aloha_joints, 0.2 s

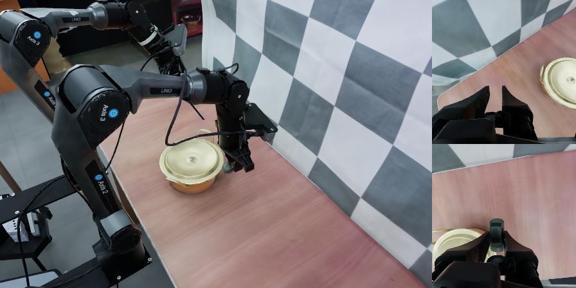R joints 3 89 -61 0 59 15, 305 -124 112, 15 1 -99, -16 -99 -4, 26. L joints 17 78 -60 -25 52 63, 330 185 185, 50 -21 -84, -53 -84 -11, 26. Camera -15 -541 645, 40 63 -67, 85 -53 0
[0.293, 1.361, -1.044, -0.433, 0.915, 1.103, 0.29, 0.055, 1.554, -1.064, 0.001, 1.028, 0.267, 0.29]

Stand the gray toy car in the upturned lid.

[0.293, 1.361, -1.044, -0.433, 0.915, 1.103, 0.31, 0.196, 1.482, -1.011, 0.002, 1.047, 0.418, 0.00]
